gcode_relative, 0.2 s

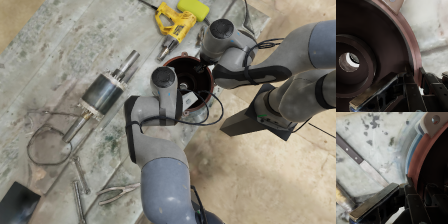R 349 -278 110, 0 0 -100, 22 97 0, 13. L 404 -54 109, -1 0 -100, 24 97 0, 13. Camera 279 108 1130, 9 -13 -99, -82 -57 0

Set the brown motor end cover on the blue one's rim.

T1 G91 G1 X-0.6 Y-0.1 Z-4.8 A0.0 B0.0 C0.0 S0.0
T2 G91 G1 X-0.9 Y0.0 Z-4.6 A0.0 B0.0 C0.0 S0.1
